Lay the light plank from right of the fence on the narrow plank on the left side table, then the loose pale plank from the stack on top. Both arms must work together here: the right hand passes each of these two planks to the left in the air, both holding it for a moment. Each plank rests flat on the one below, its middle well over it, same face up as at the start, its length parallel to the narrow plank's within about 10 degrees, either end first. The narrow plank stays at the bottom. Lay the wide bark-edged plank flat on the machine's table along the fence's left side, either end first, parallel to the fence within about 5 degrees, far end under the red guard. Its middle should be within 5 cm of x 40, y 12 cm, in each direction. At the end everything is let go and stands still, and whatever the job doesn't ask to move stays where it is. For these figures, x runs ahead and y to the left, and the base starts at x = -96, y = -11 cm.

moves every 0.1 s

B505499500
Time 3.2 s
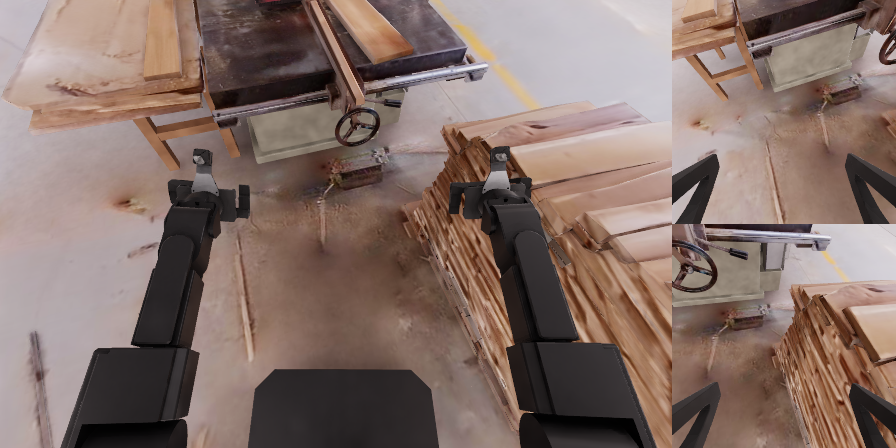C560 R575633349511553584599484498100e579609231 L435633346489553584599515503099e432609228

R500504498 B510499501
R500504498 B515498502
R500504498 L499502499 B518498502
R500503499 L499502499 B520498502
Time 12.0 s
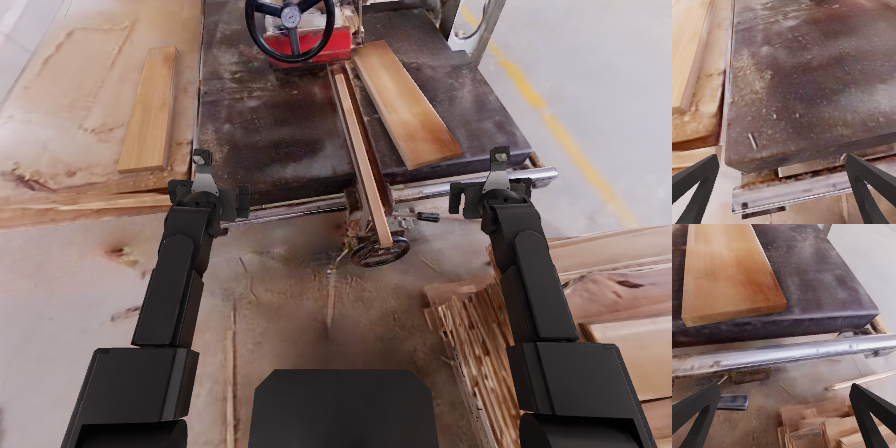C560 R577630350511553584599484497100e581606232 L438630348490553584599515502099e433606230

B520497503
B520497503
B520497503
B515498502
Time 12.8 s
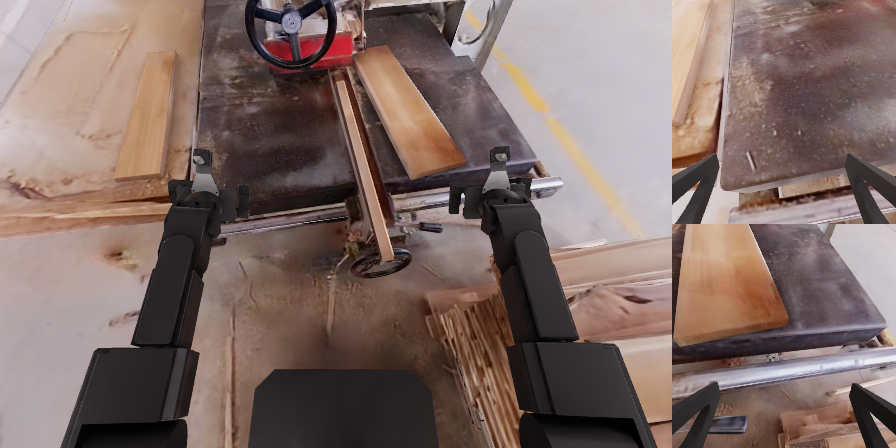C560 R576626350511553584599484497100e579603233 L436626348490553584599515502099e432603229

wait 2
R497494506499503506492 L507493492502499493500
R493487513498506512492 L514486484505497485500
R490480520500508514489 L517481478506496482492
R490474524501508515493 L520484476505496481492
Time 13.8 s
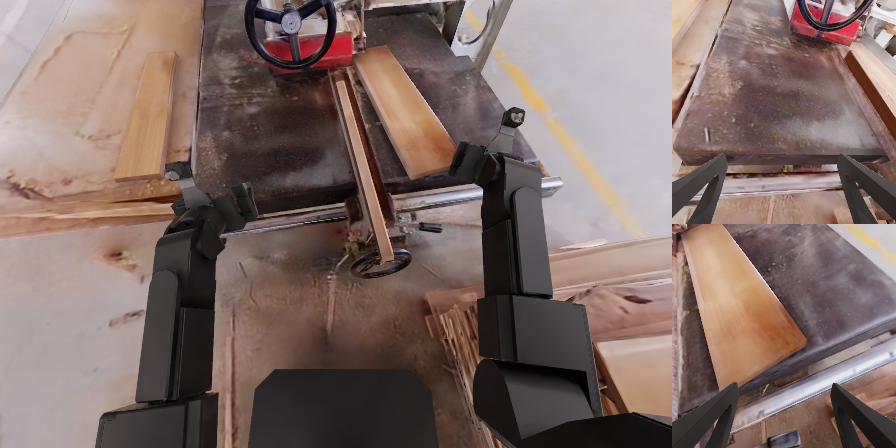C560 R570616360506562578596518478068e567603247 L448613335505541591595470509085e445606214

R492484519499508515487 L516482477505496482494
R492486518499508515492 L514481477505495482500e514498475
R491487518499508515488e491493524 L515480477506495482494e510497475
R491489518498508515492e494492524 L519480477506498484500
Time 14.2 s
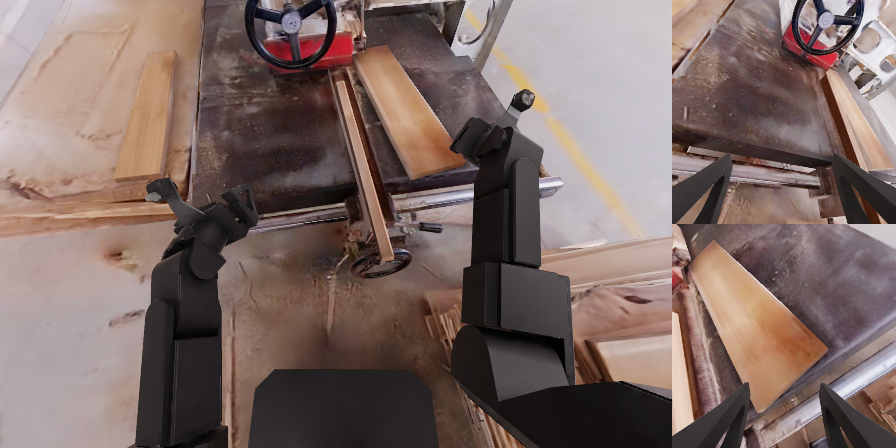C560 R568612366502565576587536467053e561601255 L452607328508534594585448512079e450605206

R491490518498506513490 L521481478505498483494
R489490518499506514494 L520480478505496482500
R488493517498507515490 L517480477506495482494e506494475
R490496515498507515493e494491520 L516481477506496482500e498493474
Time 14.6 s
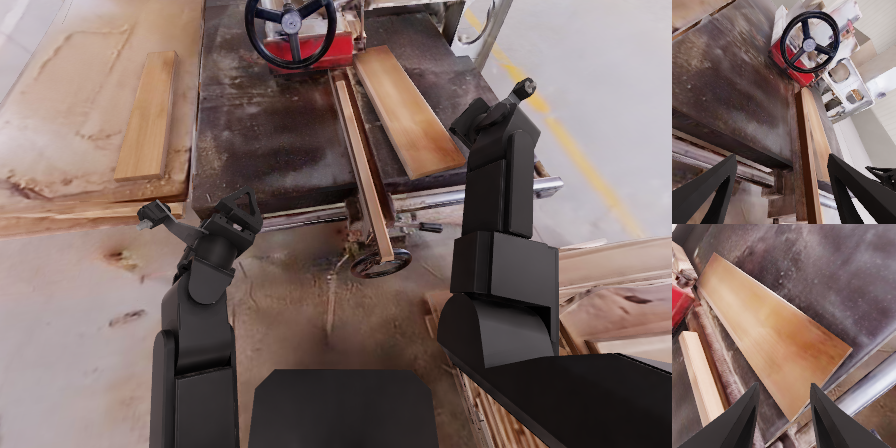C560 R564609373496567574573552456037e557597264 L460598319510522597564424511070e459603196

R492496516498508515490e498490519 L522482476505501485494
R494497515498507512494 L516481477505497483500
R492496517499506514490 L519480477505496481494e509490476
R491497516498508515493 L520480478505497481500e501490476
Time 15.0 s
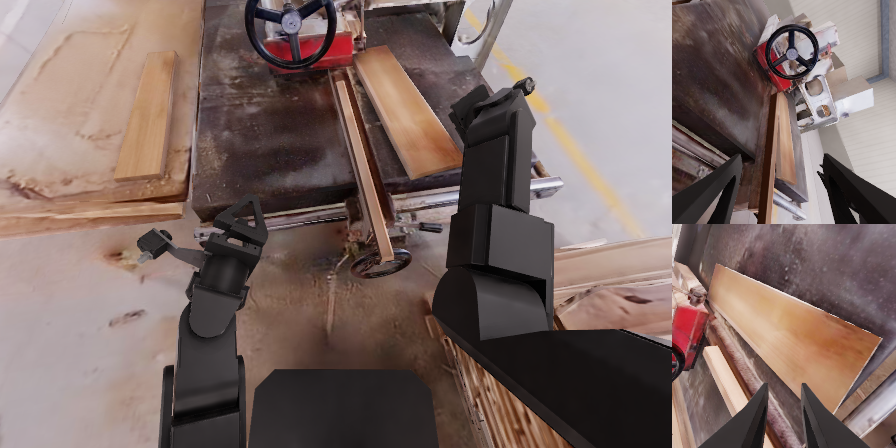C560 R562608379491568572556564447023e555593271 L467591310509512599542409507062e462599187

R491500515497508515490 L520480477506500485494
R491499510499504510494e502494510 L510488486503499492500e494494486
R494499509499504509500e505494510 L512490486502498489500e495494486
R498499510499505508495 L517483484505499486500
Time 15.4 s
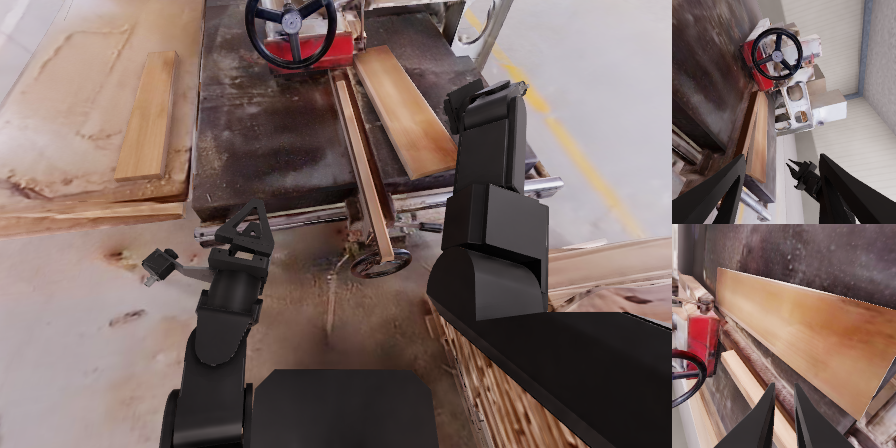C560 R559608383485568572541570441013e553590276 L472585305508504600526403501057e461597181

R498499512498506510495 L514487481504499488500
R497494512499505509500 L512490484503498488500e492493486
R493496508500502506500e504495507 L508494492501499493500e480500496
R493500504500502505493e506498504 L510494492501503496492
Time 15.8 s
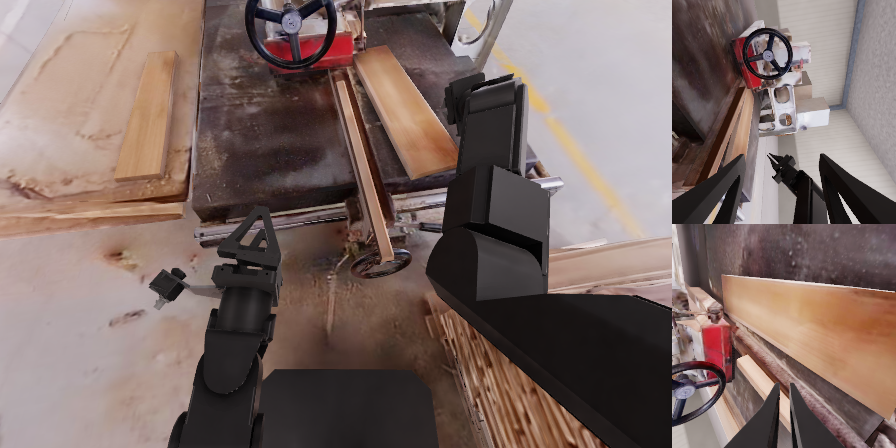C560 R557607387482567572528574439004e553587280 L475581300505499600514401498055e459594177

R499501504499501502493 L505494492502500495492
R503500504499502503500 L507494491502500494500e482499497
R502499505499502504500 L507496492500500493500e477501500
R502495506500503504500 L509495493501503497500
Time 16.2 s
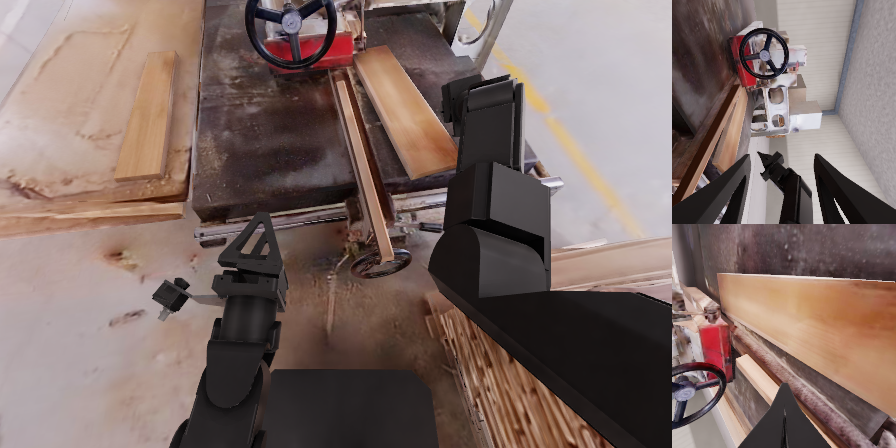C560 R557608387480568571524573436000e554586281 L477579298504497600506400496049e454594176

R501496506500503504500 L506494494502500496500
R499498505500502504500e508498503 L506495493501500495500e488500499
R499499504500502503500e510499502 L505498494500500495500e483500501
R505499502 L505497496
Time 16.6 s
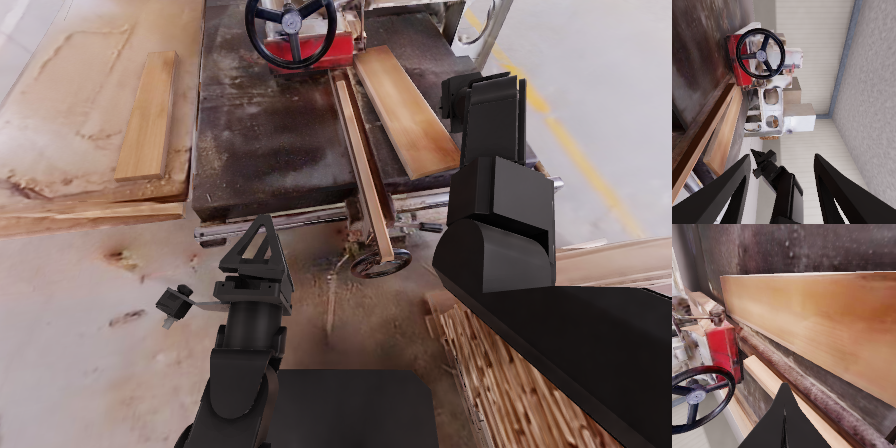C560 R556608389479567571518574436000e555585282 L478578296502495600501400495049e451594176

R505499501 L502499498
R501499501 L502499499
L502499499
L502499499
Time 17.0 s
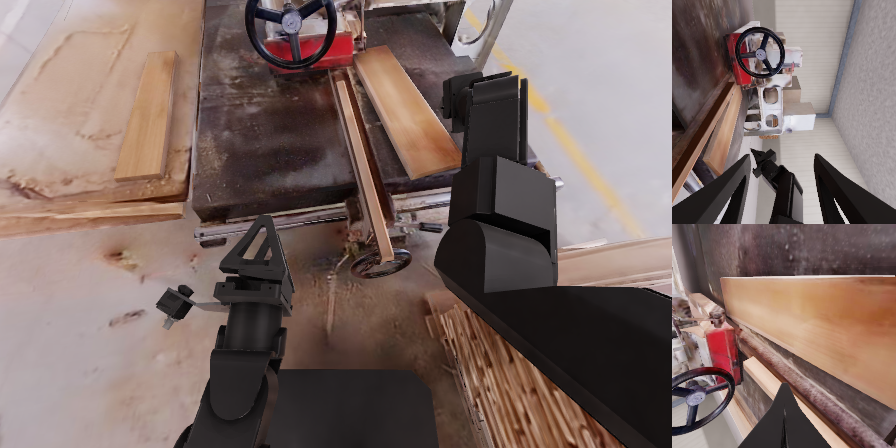C560 R556608389479567571519574436000e555585282 L478578296503495600501400495049e450594176

hold
hold
hold
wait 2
R501506500e501507500 L500508500e500507500
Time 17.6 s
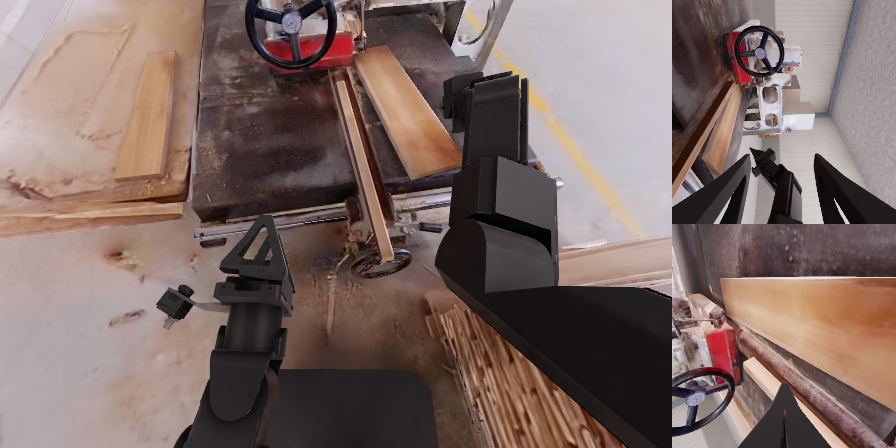C560 R557608389480567572519574436000e556585282 L479577295503493600500400493049e450594176

R501513500e501514500 L500515500e500514500
R501520499e500521500 L500524500e501522500
R500523497e499528501 L500529500497500502500e502529500
R501527500e499535500 L498526500e503535500
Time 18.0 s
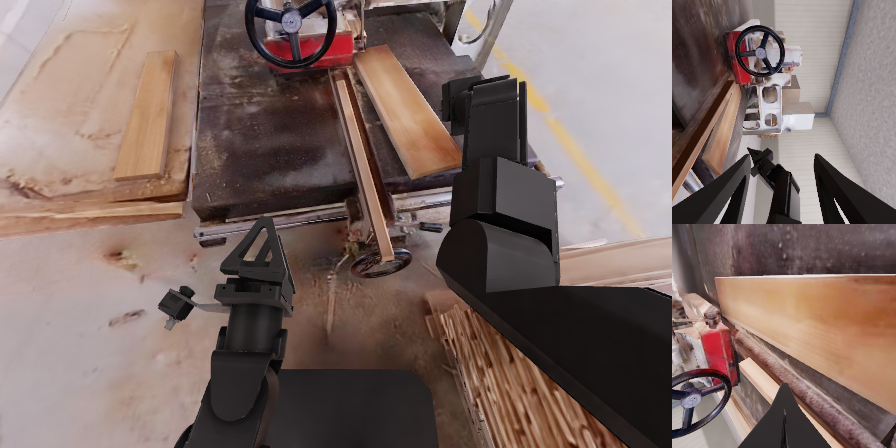C560 R558612390479568571518574435000e557588283 L480580297503494600500400494049e450597178

R501533500e499540500 L499538500e503541500
R501538499e499545500 L499543500e503545500
R500541498e499548500 L500547500e503549500
R500543497e499552501 L498547500e503553500
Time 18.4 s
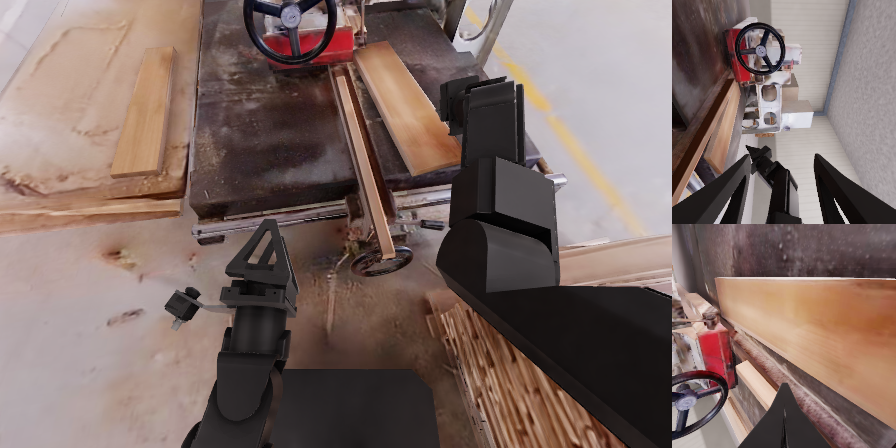C561 R558614388481566572519575436000e557589280 L481583295506492600500400492049e448597176

R502543497e499555501 L497546500e504557500
R503543497e499559502 L496546500497499501500e505561500
R502543497e499562503 L497546499e505565500
R502536497e499559503 L496540499e505562500
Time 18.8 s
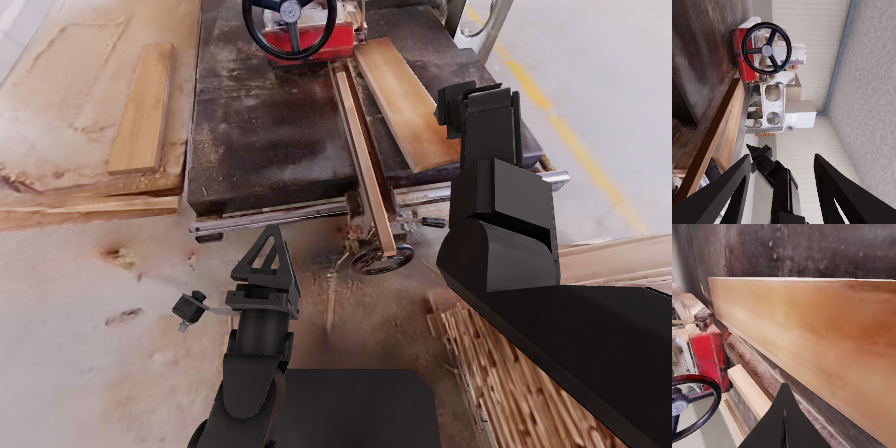C560 R557618392480566572520575437000e558590283 L482588296504492600499400492049e450598177

R502537496e499563503 L496540499e506566500
R503531497e499560503 L496534499e507563500
R503529496e499558503 L496532499e507561500
R503527497e499556503 L496529499e507559500
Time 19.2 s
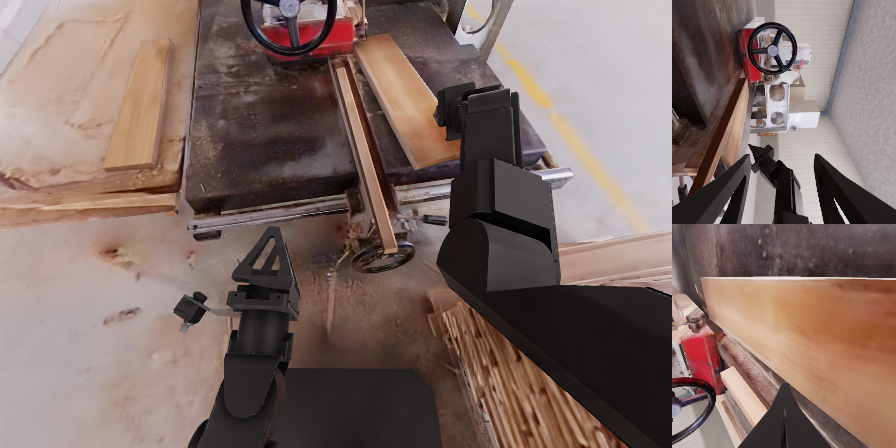C560 R557618390480567572519574436000e556589282 L480589296505494600500400494049e447598177

R503525498e499554503 L497527499e507557501
R503523498e499552503 L497525499e507555501
R503520499e499550503 L497524499e507553501
R503520499e499548503 L497524499e507551501
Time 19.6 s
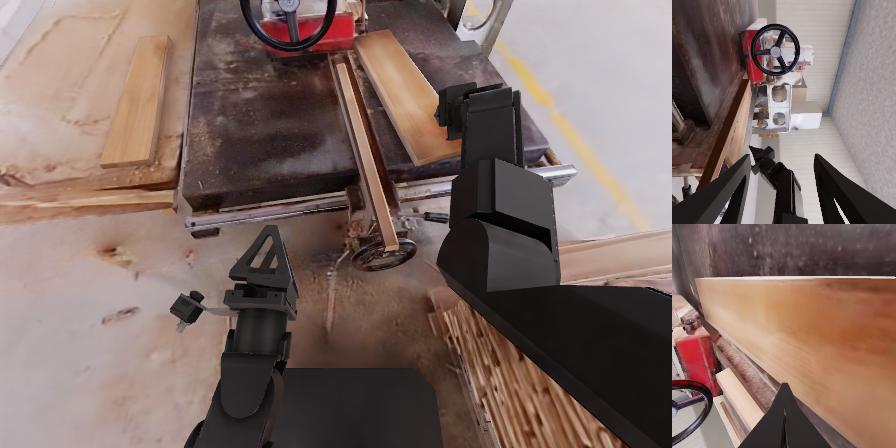C560 R556615393479567571519574436000e557587286 L479585299503494600500400494049e449596179

R502520499e499546503 L498523499e507549501
R502520500e499544503 L499524499e507547501
R502519500e499542503 L498524499e507545500
R502520499e499541502 L499523499e507543500
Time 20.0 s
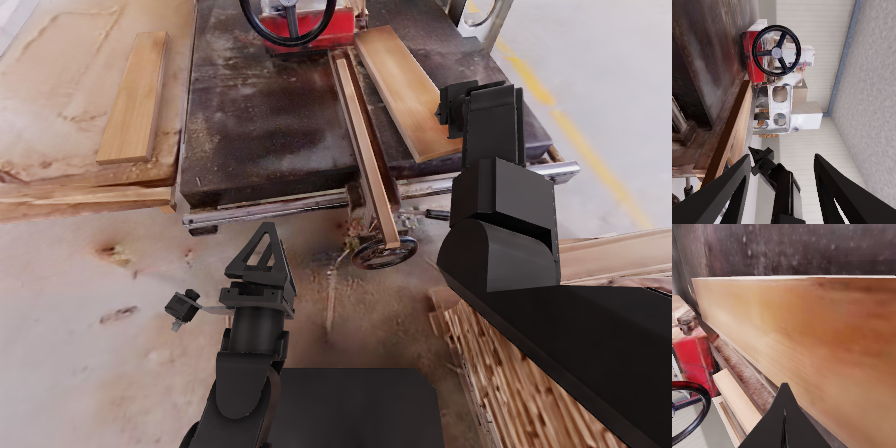C561 R560618387479567571518574435000e559591280 L482587293504494600500400494049e451599174

R502520499e499539501 L499523500e507541501
R502520499e499537501 L500522500e506539501
R501520499e498535501 L500523500e506537500
R501519500e498534501 L501521500e506535500
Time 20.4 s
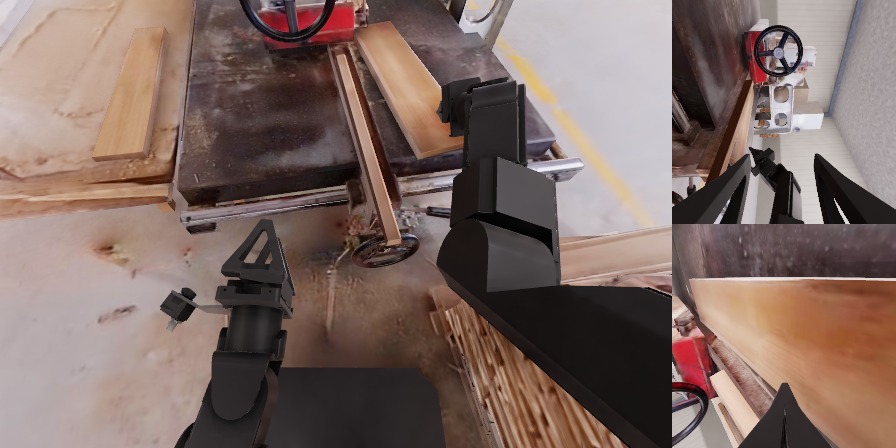C560 R559616389479568571519574435000e559590282 L481585295503495600500400495049e452599176

R500520500e499532501 L500522500e505533500
R500519500e499530500 L501521500e505531500
R500517500e498527500 L500520500e505528500
R501515501e498524500 L501518500e505525500
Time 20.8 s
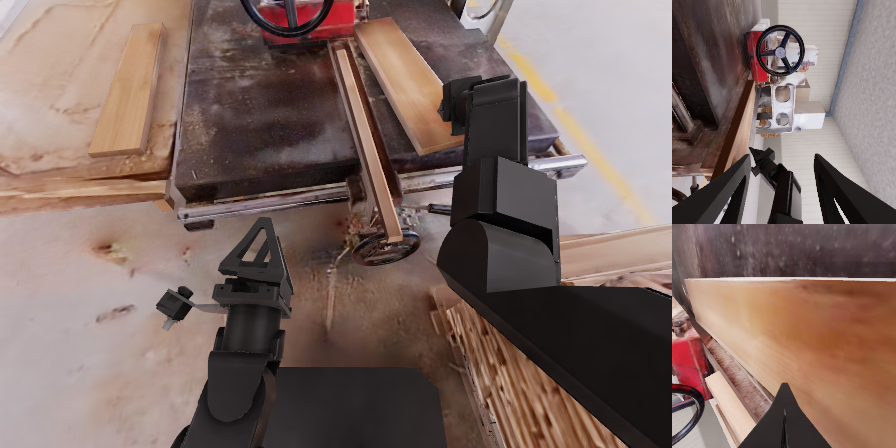C560 R561609386480568571518573434000e560584279 L482577293505495600500400495049e450593174

R500514501e498522500 L500517501e505522500
R499513501e498519500 L501517501e505519500
R499510501e498516500 L501515501e505516500
R499507501e498513500 L501512501e505513500
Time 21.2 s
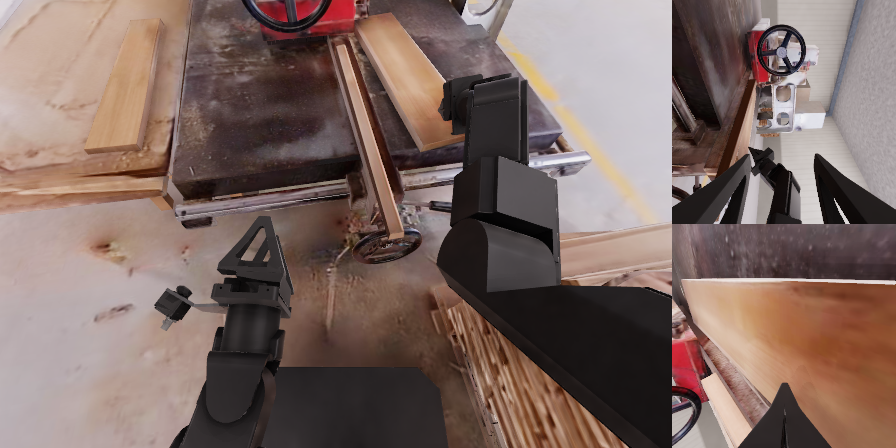C560 R558612388480568571518573435000e557588281 L479581295505495600500400495049e448597176

R499504501e498510500 L500509501
L500506501
L500504501
R499498500 L500503501
